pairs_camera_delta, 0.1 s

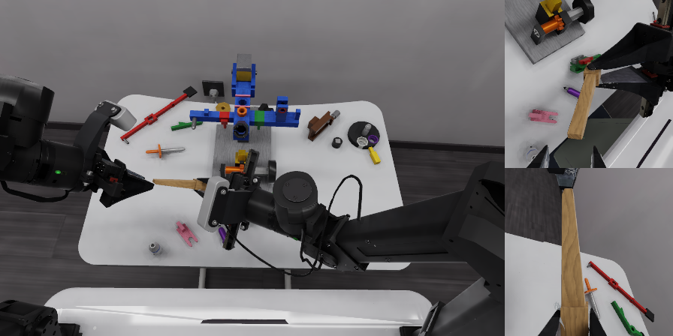R -87 31 569, -89 -28 37, 26 -96 -9, 16. L -173 22 508, 63 19 76, 70 29 -65, 29. Camera 700, 3 -48 -88

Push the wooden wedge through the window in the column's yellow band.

R: position x=-12 y=-3 z=-5 rotation rx=+4.3 ry=-3.2 rz=-2.8 grip=-16 | L: position x=+0 y=+0 z=+0 rotation rx=-0.1 ry=+0.0 rz=+0.0 grip=-1
